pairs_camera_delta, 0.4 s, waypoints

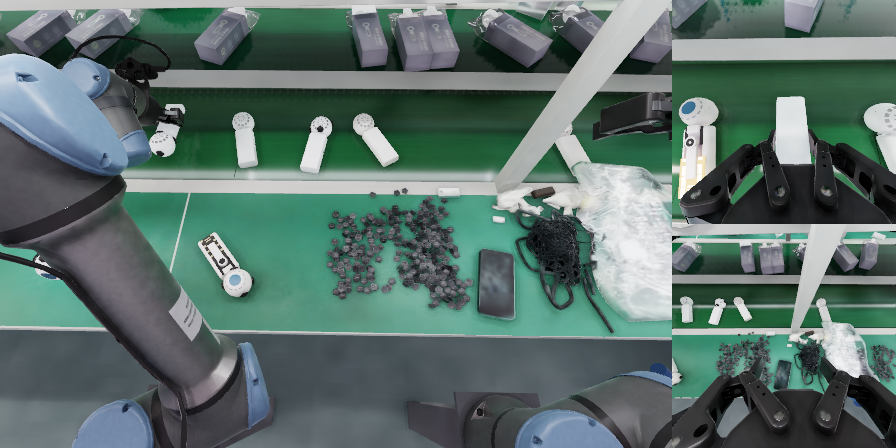R 374 -115 426, 3 -2 100, 100 1 -3, 88. L -452 -275 916, 1 -5 100, 100 0 -1, 51. Camera 752, -1 -44 -90

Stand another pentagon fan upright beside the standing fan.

L: position x=-8 y=+134 z=-87 rotation rx=-27.0 ry=-2.6 rz=-4.4 grip=-41
